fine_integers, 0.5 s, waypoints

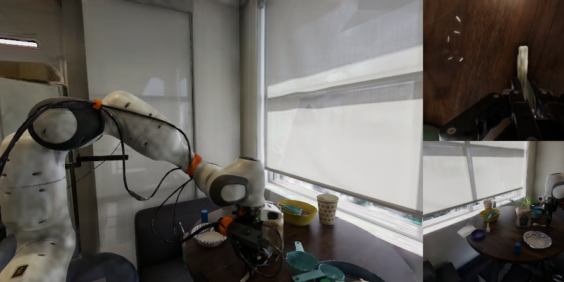R 515 -89 13, 0 0 -100, -38 92 0, 12. Camera 154 -572 460, 44 89 -8, 90 -44 -1
51509,-8947,1296,-6119,30804,-52,1201

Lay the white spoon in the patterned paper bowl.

50653,-8224,10005,-6186,31032,-99,40
